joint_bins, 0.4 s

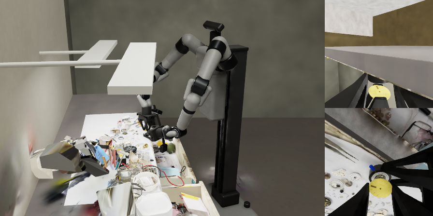R joints -34 30 -50 -100 -70 -65 -65, 385 -24 42, 7 10 -99, -42 91 6, 29. L joints -52 24 -116 -69 -118 43 -5, 379 -9 13, 47 -80 -36, 86 51 0, 32. Camera 914 1700 828, -32 -88 -34, -94 34 0

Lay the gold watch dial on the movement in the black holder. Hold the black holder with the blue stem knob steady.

131 127 129 129 123 127 131 54 128 128 128 128 128 128 128 79
